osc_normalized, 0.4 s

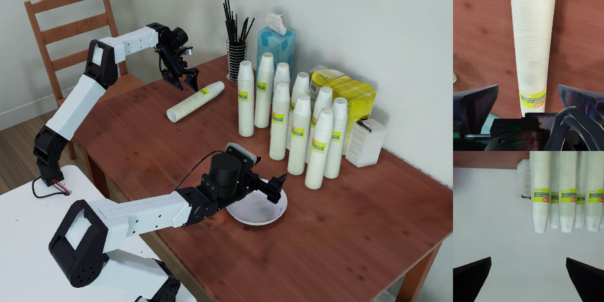R 350 -282 259, 98 11 -19, -11 99 1, 80. L 554 362 85, 32 -25 -91, -16 93 -32, 79. Camera -237 -854 988, 48 60 -64, 78 -62 0

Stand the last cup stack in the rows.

[-0.047, -0.012, 0.015, -0.011, 0.017, -0.026, -0.83, -0.001, 0.011, -0.022, -0.006, 0.009, 0.007, -0.82]
